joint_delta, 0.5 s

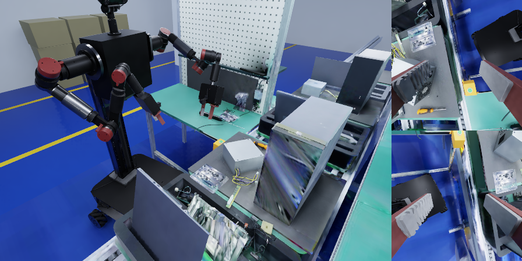R joints 134 -107 -108 -114 9 135 -35, 362 -97 297, 34 26 -90, 88 -42 21, 70. L joints -150 -89 148 -74 -62 86 58, 542 70 295, 1 -42 -91, -88 42 -21, 66. Torso joints 661. Base. Camera 982 -792 857, -42 71 -56, 86 50 0

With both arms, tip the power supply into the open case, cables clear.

L500500500500500500500499 B524497505
